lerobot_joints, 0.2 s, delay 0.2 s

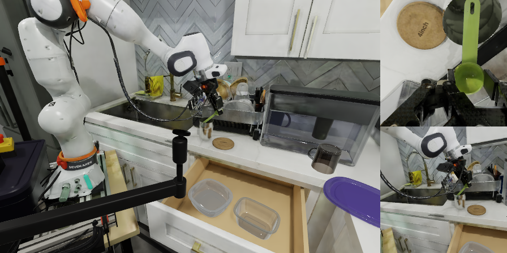R joints -16 -6 3 -130 3 149 -5, 589 -137 378, 38 -7 -92, 19 98 0, 41. Camera 110 -771 664, 42 80 -42, 89 -46 0
{"j1.pos": -16.4, "j2.pos": -5.6, "j3.pos": 3.0, "j4.pos": -129.9, "j5.pos": 2.9, "j6.pos": 148.8, "j7.pos": -5.1, "grip.pos": 47}

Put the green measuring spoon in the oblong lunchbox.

{"j1.pos": -19.6, "j2.pos": -3.7, "j3.pos": 1.3, "j4.pos": -119.8, "j5.pos": 2.8, "j6.pos": 137.7, "j7.pos": -2.9, "grip.pos": 19}
